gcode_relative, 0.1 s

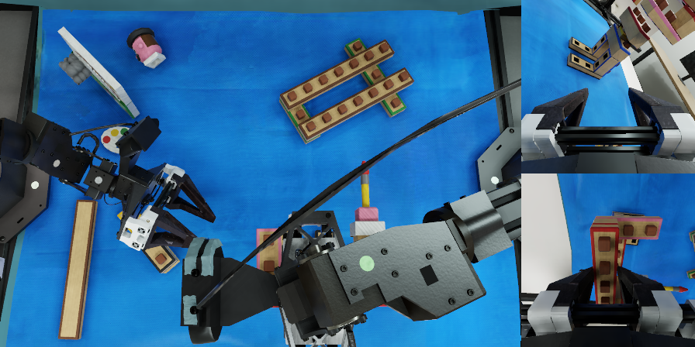R -176 -47 246, -4 -4 -100, 100 1 -4, 31. L -83 97 92, -41 -90 -17, -70 19 68, 58. Camera -163 15 770, 23 -1 -97, 0 -100 1

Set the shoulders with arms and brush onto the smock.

T1 G91 G1 X1.0 Y-0.1 Z-3.0 A0.1 B0.1 C0.0 S0.0
T2 G91 G1 X0.0 Y0.0 Z0.0 A0.0 B0.0 C0.0 S57.7
